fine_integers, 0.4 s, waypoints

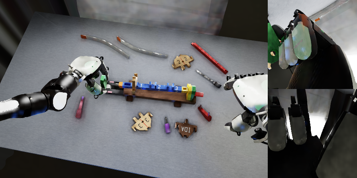R 386 -221 188, 12 51 -85, -98 -5 -17, 90, tips 35 133 69, 38 18 82, 24 77 -1, 40 74 -13, 55 71 -26. L 468 172 34, 0 -67 -74, 100 0 -1, 32, tips 20 -100 83, 22 -45 89, 15 -74 13, 32 -73 3, 49 -72 -7. Camera 152 16 750, 40 6 -92, 14 -99 0
38609,-22109,18821,-19495,17732,3597,8983,3512,13344,6886,3793,1773,8218,2385,7702,-56,3964,7414,-1335,5485,7125,-2599,46835,17231,3356,17870,18012,-6978,3238,1975,-10040,8340,2200,-4500,8858,1548,-7363,1350,3198,-7342,274,4912,-7243,-680

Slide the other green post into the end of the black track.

38621,-22082,18850,-19435,17671,3709,9423,3526,13258,6902,3822,1883,8215,2385,7702,-55,3958,7412,-1342,5483,7124,-2602,46806,17429,3356,17782,18061,-6867,4439,1936,-10299,8386,2189,-4390,8894,1547,-7363,1348,3202,-7343,281,4911,-7243,-681
